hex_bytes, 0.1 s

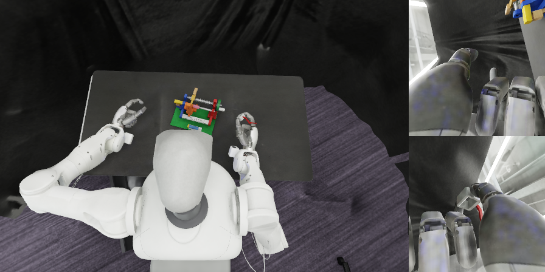R 172 1024 402, -60 -46 65, -58 -31 -76, 27, tips -38 -82 196, -37 -117 196, -17 -77 100, 3 -78 93, 23 -84 83. L -271 1060 472, 90 12 42, -42 50 76, 39, tips -47 71 199, -45 119 199, -20 75 101, 1 77 96, 18 80 85. Camera 1240, 1 95 30, 100 -1 0

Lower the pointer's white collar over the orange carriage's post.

8198188177E58397C9FFF80080080080080080080080080080080080080080080081F7D58398288017D48FD800800800800800800800800800800800800800800800
